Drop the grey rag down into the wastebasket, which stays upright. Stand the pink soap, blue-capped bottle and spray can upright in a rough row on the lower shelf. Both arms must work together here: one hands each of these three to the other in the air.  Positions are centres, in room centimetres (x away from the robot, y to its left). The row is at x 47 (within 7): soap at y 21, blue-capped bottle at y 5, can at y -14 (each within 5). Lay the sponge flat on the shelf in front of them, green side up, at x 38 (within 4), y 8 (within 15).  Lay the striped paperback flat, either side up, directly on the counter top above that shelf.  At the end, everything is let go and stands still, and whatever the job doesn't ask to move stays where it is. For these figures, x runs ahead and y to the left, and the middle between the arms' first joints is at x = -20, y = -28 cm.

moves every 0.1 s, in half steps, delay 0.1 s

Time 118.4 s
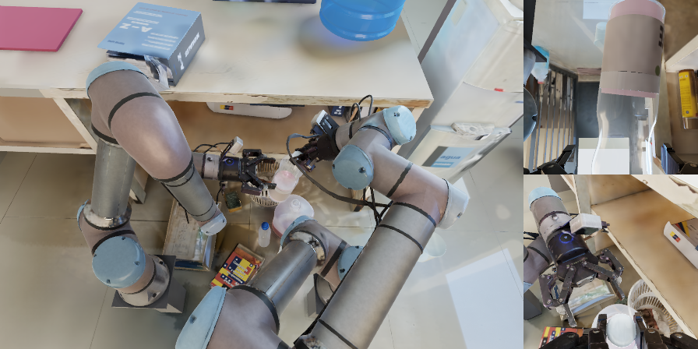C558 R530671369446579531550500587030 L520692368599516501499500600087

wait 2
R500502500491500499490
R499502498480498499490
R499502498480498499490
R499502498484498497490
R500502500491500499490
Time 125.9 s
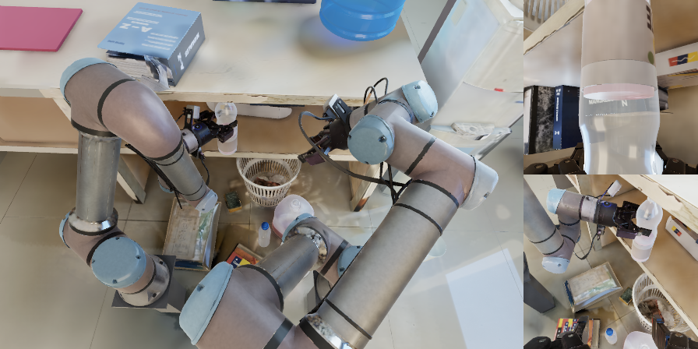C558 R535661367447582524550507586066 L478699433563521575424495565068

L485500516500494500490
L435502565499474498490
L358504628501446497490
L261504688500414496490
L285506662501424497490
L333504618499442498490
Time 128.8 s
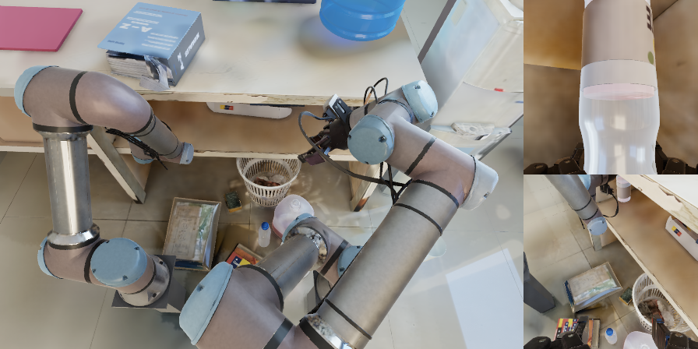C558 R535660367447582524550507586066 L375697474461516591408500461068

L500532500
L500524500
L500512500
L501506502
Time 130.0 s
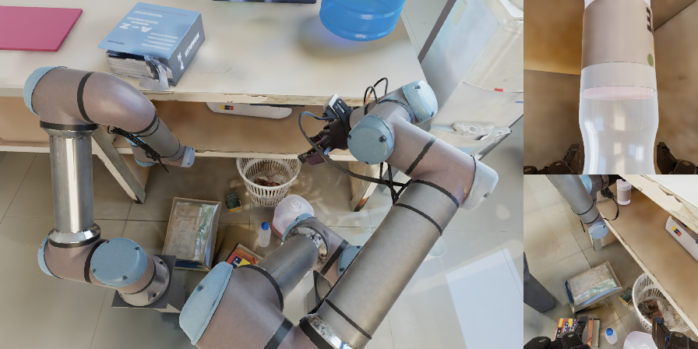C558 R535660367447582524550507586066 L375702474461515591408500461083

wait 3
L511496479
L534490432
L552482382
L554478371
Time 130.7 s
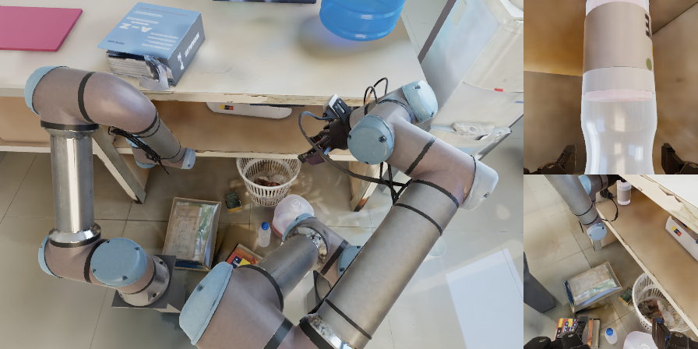C558 R535660367447582524550507586066 L376702471461516591408500461087

L542480395
L526486428
L513490461
L508494480
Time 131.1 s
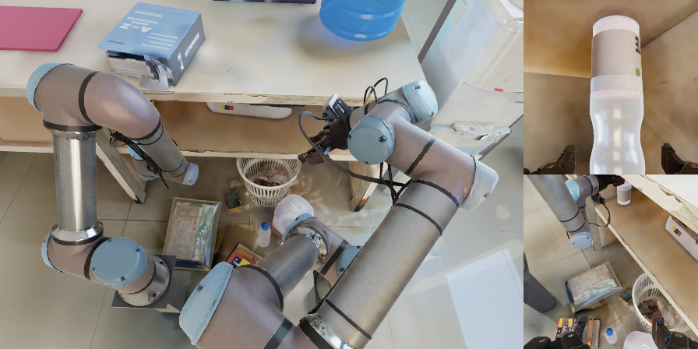C558 R535660367447582524550507586066 L382700458461515591408500461087

L503496490
L500496496
hold
hold
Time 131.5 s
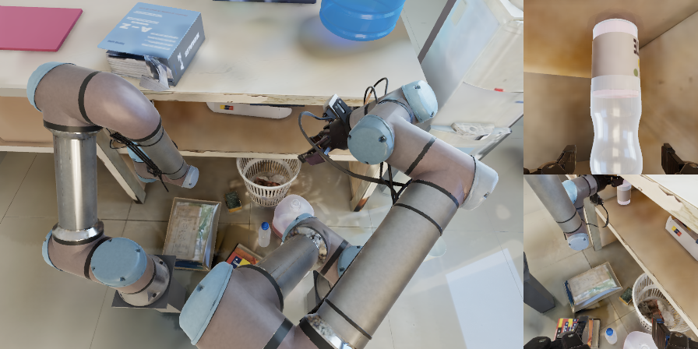C558 R535660367447582524550507586066 L382699457461515591408500461087

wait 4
R500506500501496497500
R497528499501484491500
R497558497504466482500
R492590496507448472500
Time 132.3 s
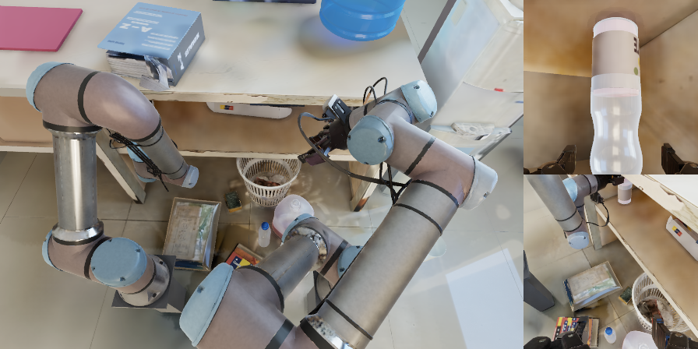C558 R535661367448582523548506588066 L382699457461515591408500461087

R487616499510434464500
R481630501514426458500
R475632501516424458500
R473620502516430462500
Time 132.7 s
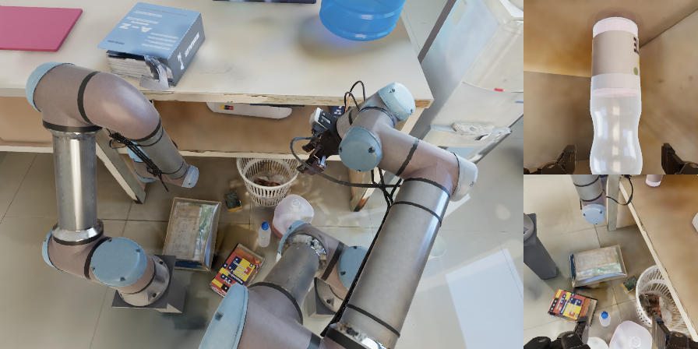C558 R534674367455588514525497597066 L382699457461515591408500461087

R477594500512446470500
R483562500509464479500
R489538498505478490500
R493520498502488495500
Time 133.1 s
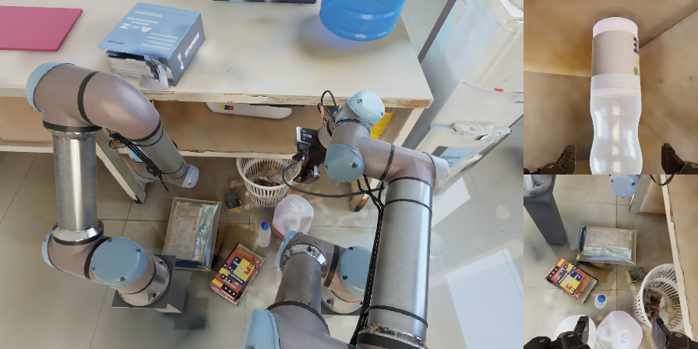C558 R531686367465593510500490599066 L382699457461515591408500461087

R496510500501494497500
R497506499
hold
hold
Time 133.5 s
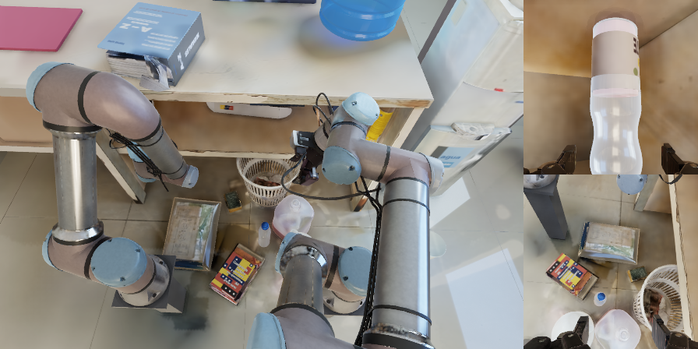C558 R530687367466594509497489599066 L382699457461515591408500461087

R501504502
R502514512499498498500
R503530526499494498500
R503552544499490496500
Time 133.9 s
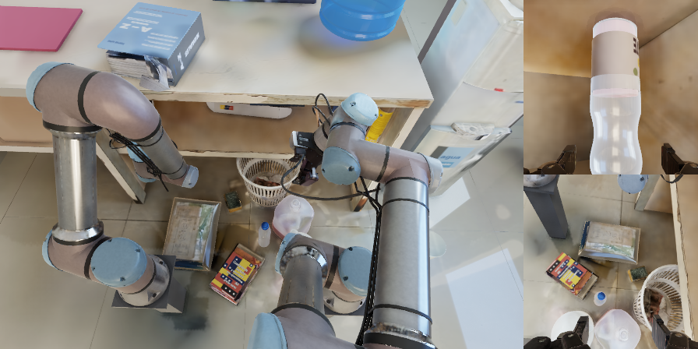C558 R530688367466594509496489599066 L382699457461515591408500461087

R501578559498484494500
R499604571498480494500
R493630577497476493500
R485656578496472491500
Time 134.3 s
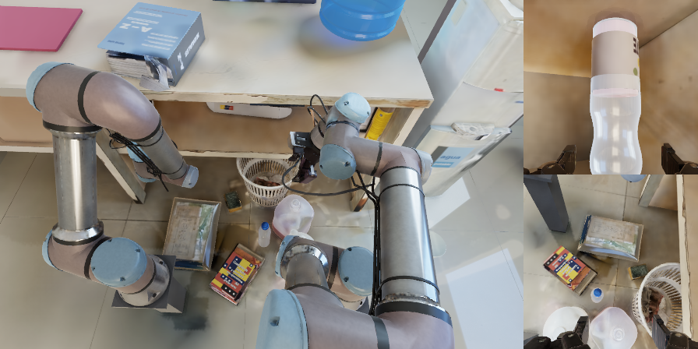C558 R531695372467594507491490599066 L382699457461515591408500461087

R476680573496470491500
R466700562496466489500
R457716544496464489500
R449726523496464489500
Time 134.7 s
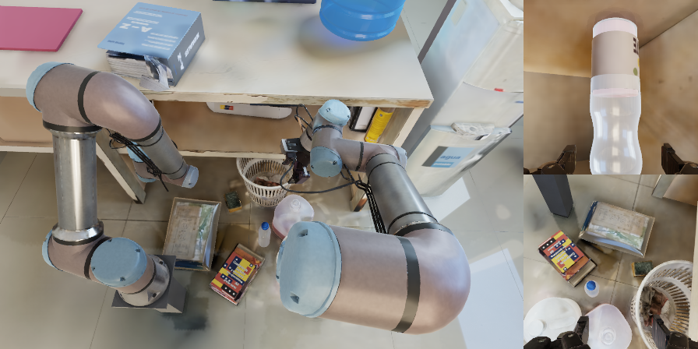C558 R528717383471596501477492597066 L382699457461515591408500461087

R445732501498464488500
R443730479498464488500
R443722457498464488500
R448710441498464488500
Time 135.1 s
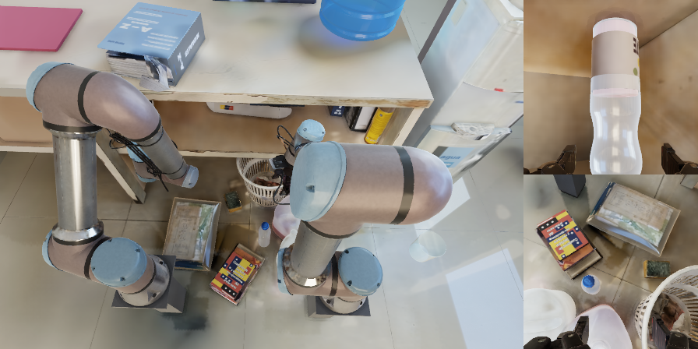C558 R522745384476597496462495592066 L382699457461515591408500461087

R454692428498466488500
R461672419498470490500
R467648418498472490500
R476622424499478492500
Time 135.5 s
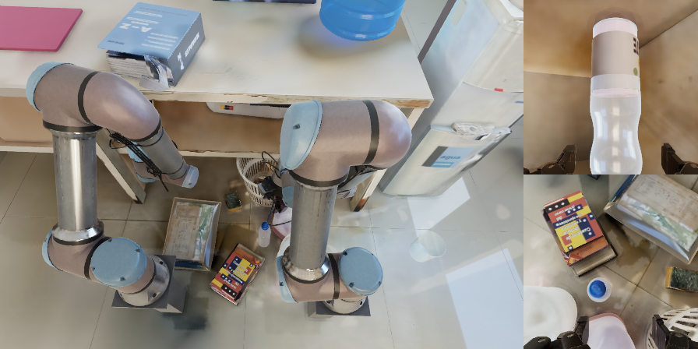C558 R516769377482598492449498586066 L382699457461515591408500461087

R482596434500482494500
R488568451500486496500
R494542468499492498500
R497524482
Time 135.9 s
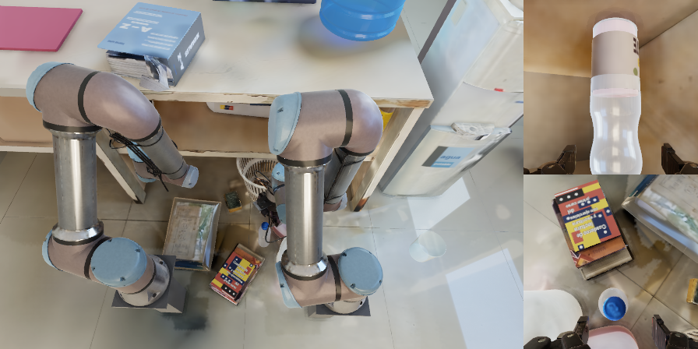C558 R513781368485598490442500582066 L382699457461515591408500461087

R499512492
R499506496
hold
hold
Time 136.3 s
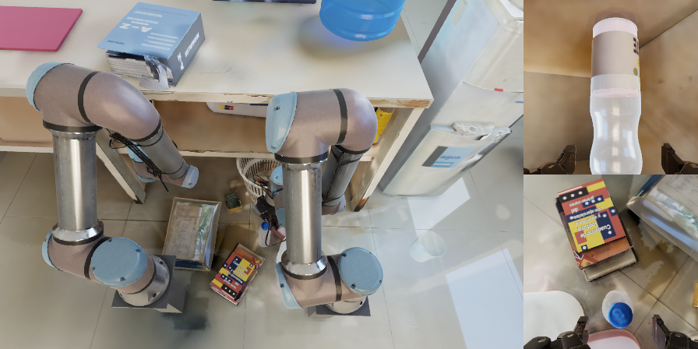C558 R513783366486598490441500581066 L382699457461515591408500461087

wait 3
R496520501
R491560499
R488580496
R490572495
R492552495
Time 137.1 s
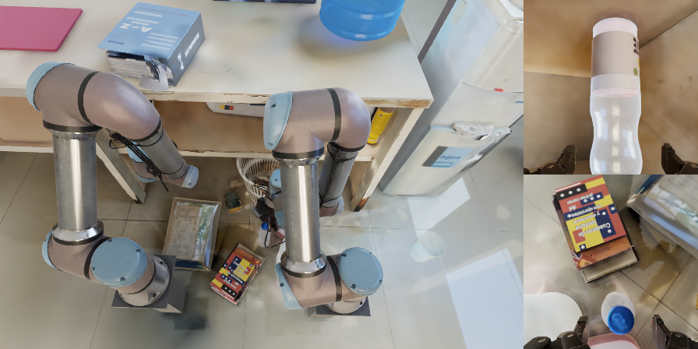C558 R512787366486598489441500581066 L382699457461515591408500461087

R497530497
R497514499
R499506498
hold
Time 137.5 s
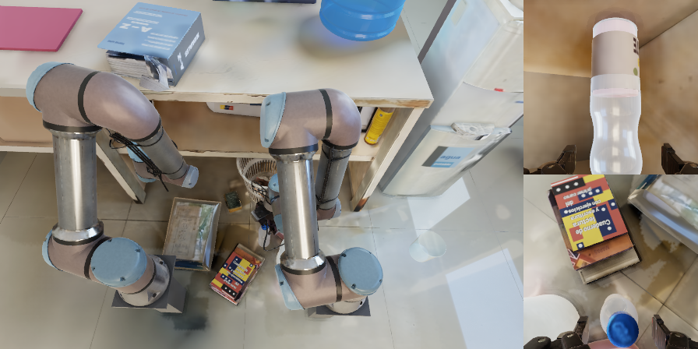C558 R512794366486598489441500581066 L382699457461515591408500461087

hold
hold
R500498500500500500460
R500498500500500500460
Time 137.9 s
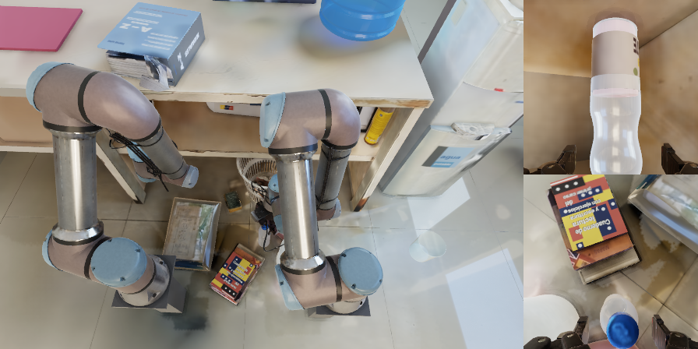C558 R511794366486598490441500581066 L382699457461515591408500461087

R500498500500500500460
hold
R500498500500500500460
R500498500500500500460
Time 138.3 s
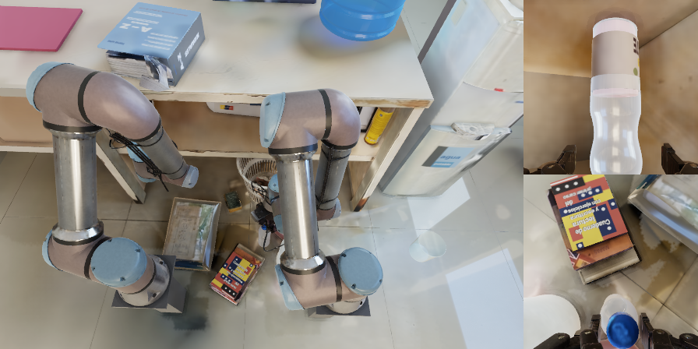C558 R511794366486598490441500581037 L382699457461515591408500461087

R500498500500500500469
R500500500500500500469
R500500500500500500469
R495488504
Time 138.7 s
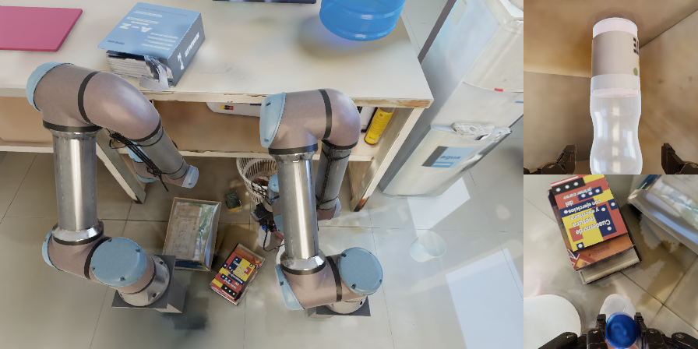C558 R511793366486598490441500581032 L382699457461515591408500461087

R482458509
R466414513
R450370510
R441340503
R441334492
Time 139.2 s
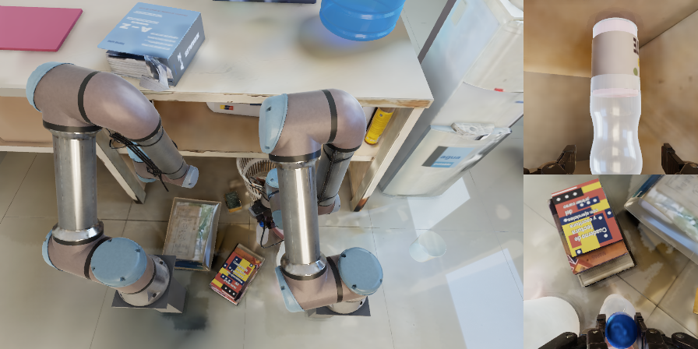C558 R508785367486598489441500581032 L382699457461515591408500461087

R452358486
R467400487
R479438491
R490468495
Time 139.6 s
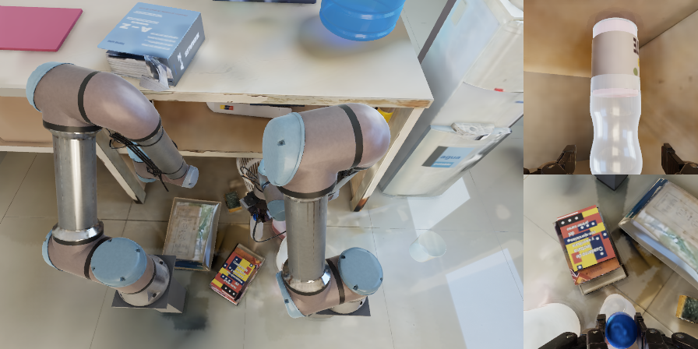C558 R502768365486598489441500581032 L382699457461515591408500461087

R493484498
R496492501
R499496503
R499498503
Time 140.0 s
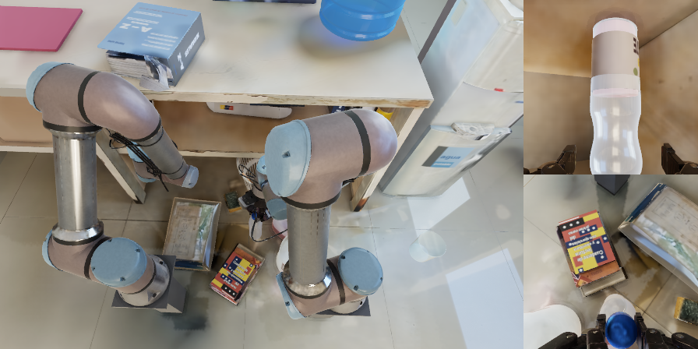C558 R501765365486598489441500581032 L382699457461515591408500461087

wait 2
R501494508500504500490
R502472527501514497490
R503438554501532497490
R510394584501550497490
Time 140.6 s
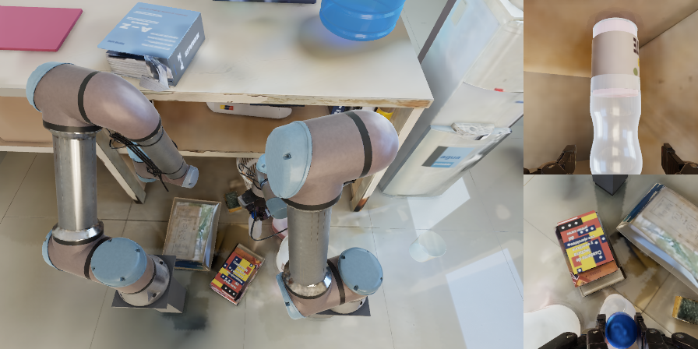C558 R501763366486598490443500582032 L382699457461515591408500461087

R518346606501570497490
R529300617501586497490
R539262616501598497490
R534306585501578497490
